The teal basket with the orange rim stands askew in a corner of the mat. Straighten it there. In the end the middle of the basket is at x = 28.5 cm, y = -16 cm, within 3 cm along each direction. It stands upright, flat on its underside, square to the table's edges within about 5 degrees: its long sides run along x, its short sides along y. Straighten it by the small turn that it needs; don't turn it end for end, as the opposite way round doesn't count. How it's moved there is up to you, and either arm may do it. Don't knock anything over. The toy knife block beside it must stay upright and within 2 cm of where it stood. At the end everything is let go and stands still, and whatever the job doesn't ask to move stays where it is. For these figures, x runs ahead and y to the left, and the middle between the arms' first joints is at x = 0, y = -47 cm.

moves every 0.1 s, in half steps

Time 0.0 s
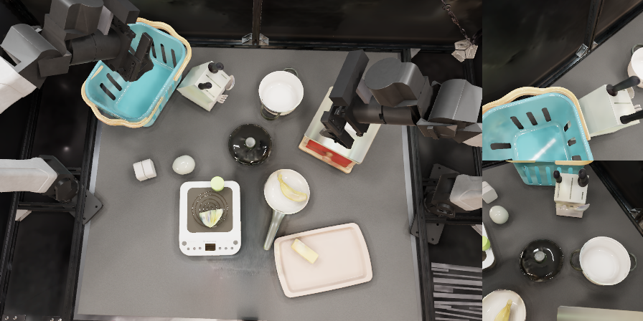C575 R548681320435570530543501590073 L449680356549569553573501431074

L511520494489490506470
L525538488476480511470
L531556485468474517483
L522574479463470523505
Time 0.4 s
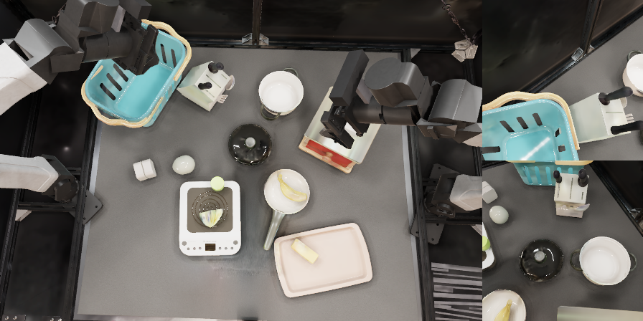C575 R548681320435570530543501590073 L456681355547572551576497435044

L503578476463470525500
L489558479471476522500
L487546482477478519500
L488542483478482518500
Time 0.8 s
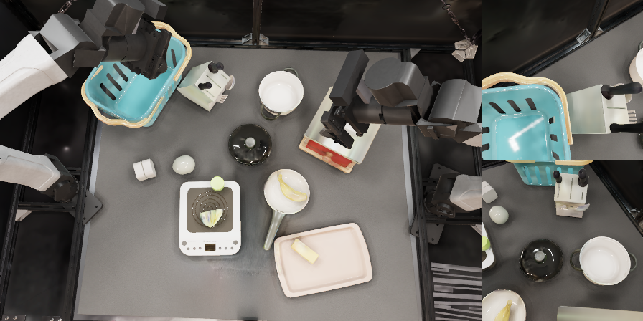C575 R548681320435570530543501590073 L457687354539579547581494442044

L492544482478484518500
L494548483477486519500
L492546482478486521500
L492544482480486519500
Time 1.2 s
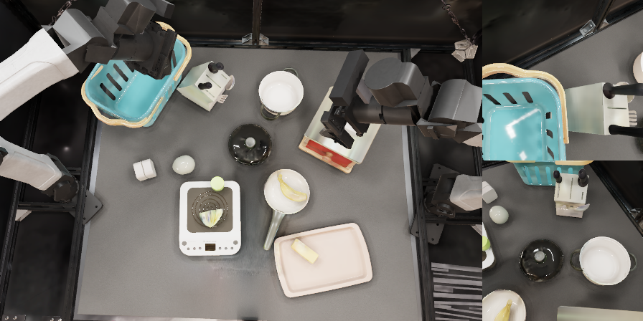C575 R548681320435570530543501590073 L459689354534583544585493447044

L491542481481486518500
L487538482484490518500
L484532485487492518500
L484528488489494515500
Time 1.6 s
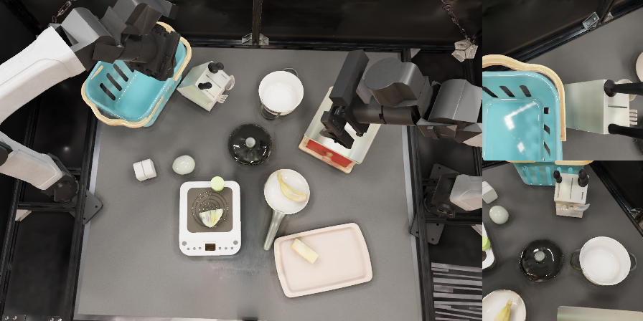C575 R548681320435570530543501590073 L460691353531586541587492451044

L484526488492494514500
L484528488492496514500
L484528488492496514500
L487526491491498513500
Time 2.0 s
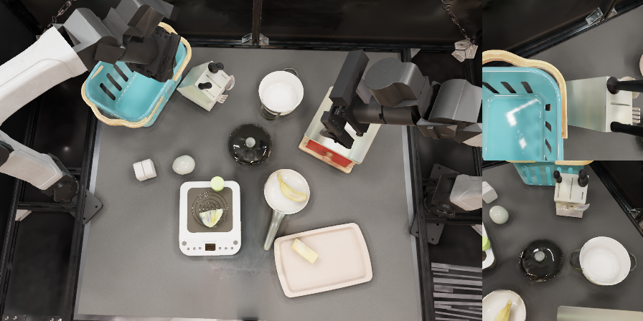C575 R548681320435570530543501590073 L459693352528587540587494452044

L490520493493498510500
L493510496497498506500
hold
hold
